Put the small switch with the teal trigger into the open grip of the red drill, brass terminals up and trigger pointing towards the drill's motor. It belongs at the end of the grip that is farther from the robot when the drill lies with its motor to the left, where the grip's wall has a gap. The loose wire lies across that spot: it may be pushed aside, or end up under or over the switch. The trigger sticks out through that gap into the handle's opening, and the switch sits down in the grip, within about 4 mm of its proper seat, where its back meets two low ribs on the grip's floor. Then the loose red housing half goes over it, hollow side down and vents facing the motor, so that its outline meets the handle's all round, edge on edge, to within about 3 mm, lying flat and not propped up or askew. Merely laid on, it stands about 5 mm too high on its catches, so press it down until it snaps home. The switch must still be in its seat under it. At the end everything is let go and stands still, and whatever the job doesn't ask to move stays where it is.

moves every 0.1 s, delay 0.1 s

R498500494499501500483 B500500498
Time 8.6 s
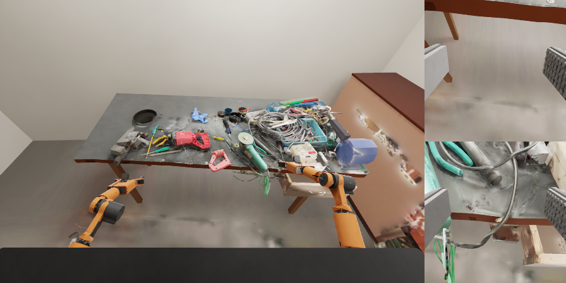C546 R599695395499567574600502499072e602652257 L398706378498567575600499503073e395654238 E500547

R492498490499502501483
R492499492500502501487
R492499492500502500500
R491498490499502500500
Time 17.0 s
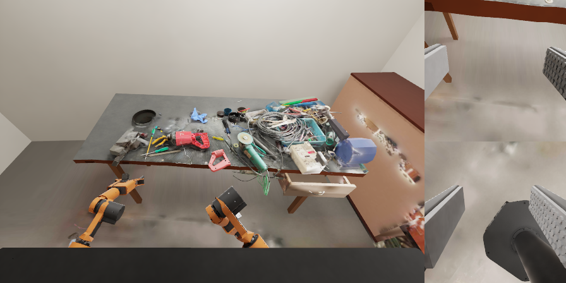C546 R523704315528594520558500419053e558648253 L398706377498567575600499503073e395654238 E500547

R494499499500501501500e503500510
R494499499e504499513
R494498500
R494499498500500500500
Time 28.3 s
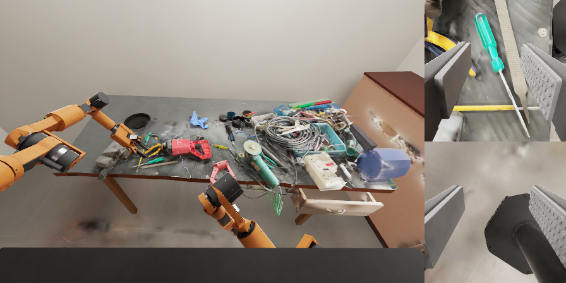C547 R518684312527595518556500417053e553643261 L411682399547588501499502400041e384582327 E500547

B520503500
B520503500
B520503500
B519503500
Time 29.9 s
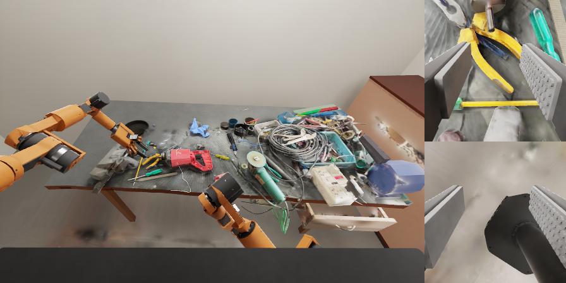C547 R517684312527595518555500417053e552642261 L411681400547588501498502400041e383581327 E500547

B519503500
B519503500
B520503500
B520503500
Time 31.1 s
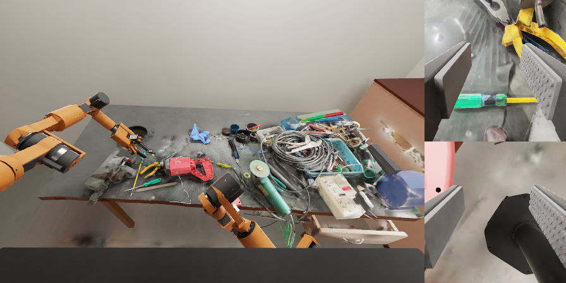C547 R519684313527595518555500417053e553642262 L412681400547588501498502400041e384581328 E500547

B519502500
B519502500
B519502500
B520503500
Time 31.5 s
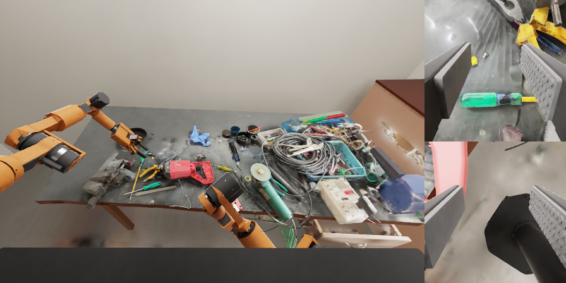C547 R517688314527595518556500417053e552646264 L410685401547588501499502400041e383585329 E500547

B520503500
B520503500
B520503500
B520503500
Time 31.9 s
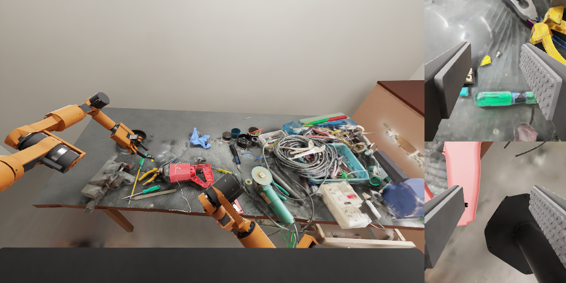C547 R519681312527595518555500417053e554639261 L412678399547588501498502400041e385578327 E500547

B520503500
B520503500
B520503500
B520503500
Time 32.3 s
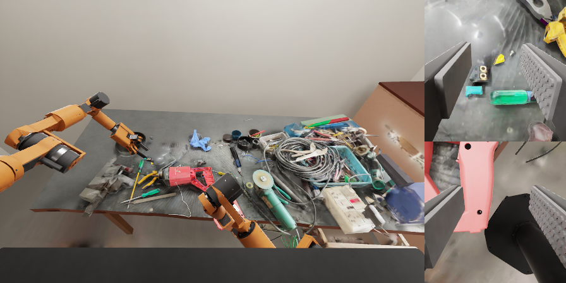C547 R518685311527595518555500417053e552644260 L411683398547588501498502400041e383583326 E500547

B520503500
B515502500
B510502500
B505501500
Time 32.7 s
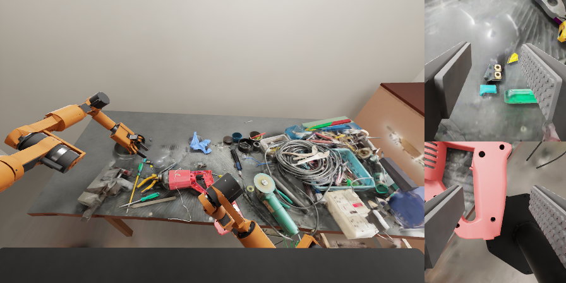C547 R518681315527595518556500417053e553639264 L411679401547588501499502400041e384579328 E500547

hold
hold
hold
L500505500
L498511500
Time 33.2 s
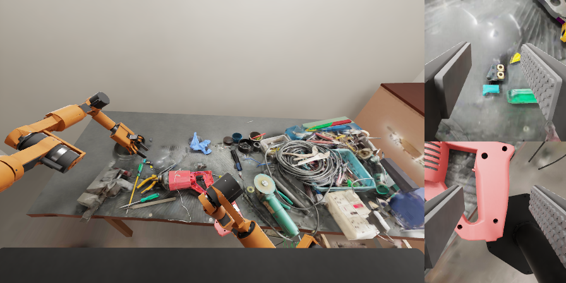C547 R518681314527595518556500417053e553640264 L411679401547588502500502400041e384580328 E500547

L497514499
Re498504502 L497515500500499500500
L498513500
R500498500 L498512500
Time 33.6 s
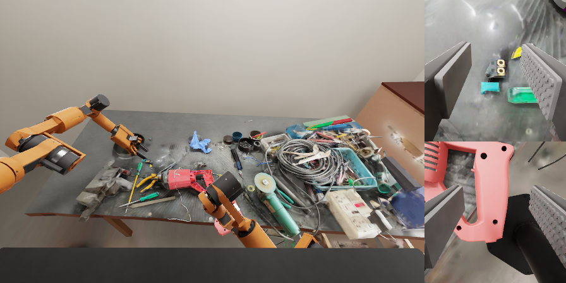C546 R525680308527595518555500417053e558640259 L416683395546589502500503400041e389582322 E500547

L498509500
R500497500 L498507500
R501496500 L498508500
Re497503503 L499510500
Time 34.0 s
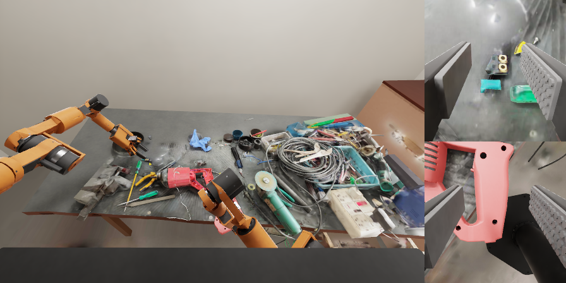C547 R520676309527594518556500417053e553639261 L411683396546589502500503400041e385582323 E500547

R500497500 L499508500
R500497500 L499507500
Re497502503 L499507500500499500500
R500497499 L499504500
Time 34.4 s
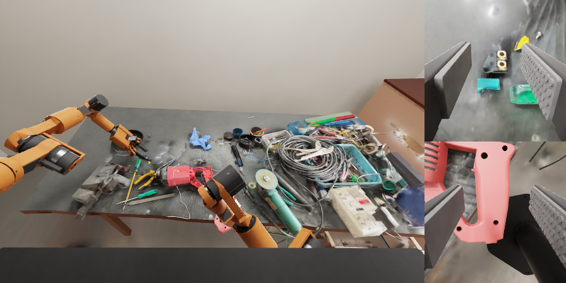C546 R521669315527594518554500416053e552633267 L413677403546589501498502400041e385577330 E500547

R500496500 L500504500
R500497500 L500505500
L500505500
L500505500
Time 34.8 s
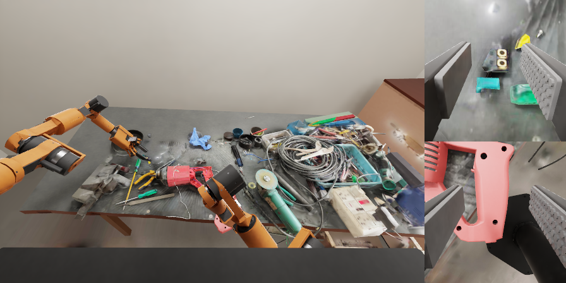C546 R521668314527595518554500416053e552634268 L412679402546589502499503400041e385578330 E500547

L500505500
Re496506505 L500505500e502510500
Re496506505 L500505500e502510500
L500504501
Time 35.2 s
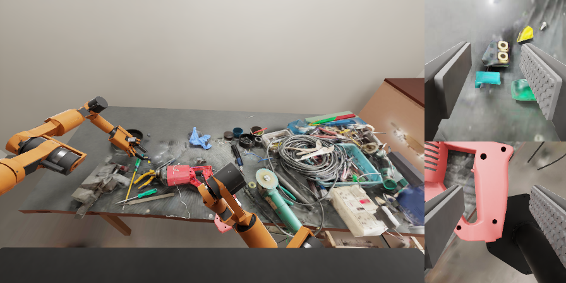C546 R521667314527595518554500416053e552633268 L411680403546589502500503400041e385579329 E500547

L500502501
R500497500 L500504500
R500497500 L500505500
Re496505506 L500504500
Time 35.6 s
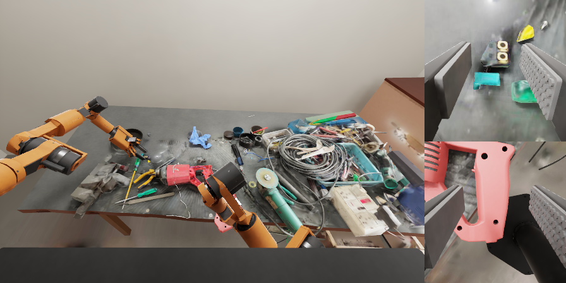C546 R520668311527595518556500417053e551635266 L409682397546589503502503400041e385582324 E500547

Re496505505
hold
hold
R500498500
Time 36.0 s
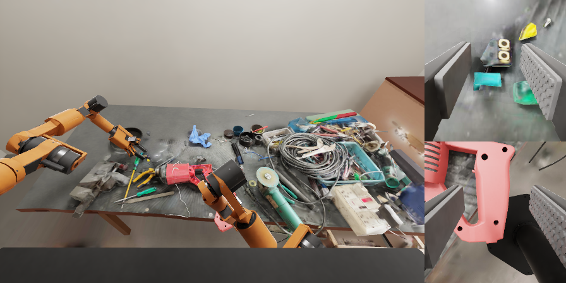C546 R520667312527594518556500417053e550635267 L409682398546589503501503400041e384582324 E500547

R500498500
hold
L502498500
L504497499
L502498499
Re498502503 L501498500e499503500
Re497505504 Le499506500
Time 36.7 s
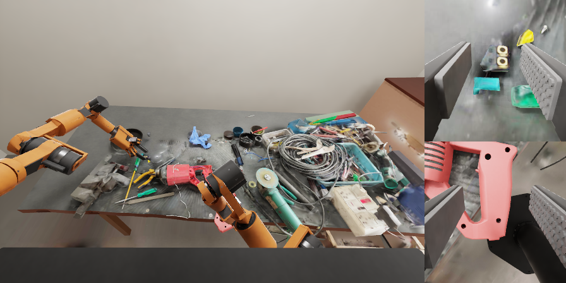C546 R520667312527595518556500417053e551635267 L410682398546589503502503400041e385583323 E500547

R500503500e497506502
R500502500e497505502
R500502500 L498504497e507489507
L498500498e510482509
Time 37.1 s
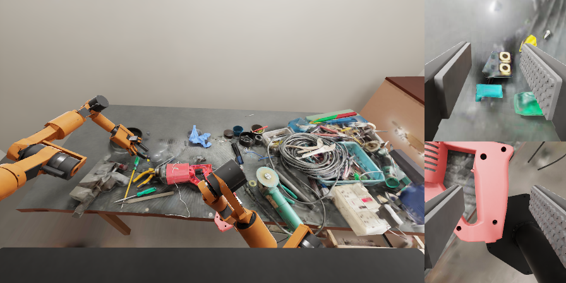C546 R519666312527594519556501417053e550635267 L409683396546589502501502400041e382587322 E500547

R500497500e497501504 L502493502
Re496504504 L501497502
R500502500 L500503501e508487508
L502498503e512477511
